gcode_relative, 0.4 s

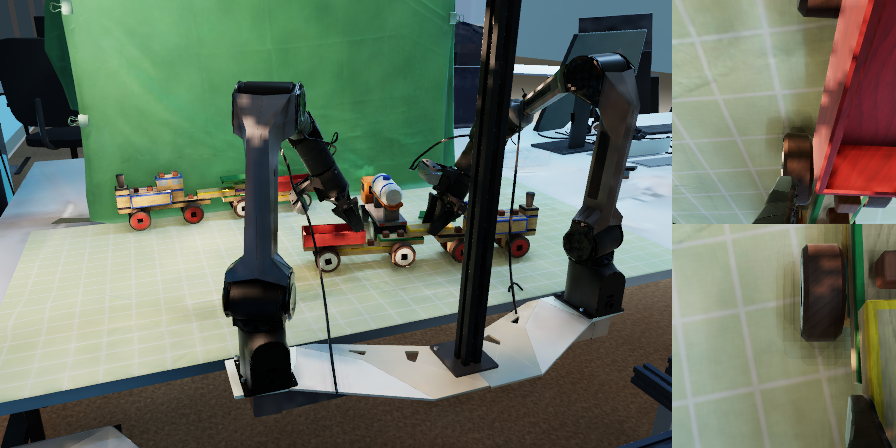R 263 -123 79, 10 48 -87, 99 -17 2, 31. L 297 45 100, -9 -48 -88, 99 -16 -1, 72. Camera -689 424 499, 88 -31 -36, -33 -94 0

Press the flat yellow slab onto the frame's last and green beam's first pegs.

T1 G91 G1 X-3.8 Y-0.4 Z-2.7 A0.1 B0.3 C-1.6 S19.3
T2 G91 G1 X0.0 Y0.0 Z0.0 A0.0 B0.0 C0.0 S73.3
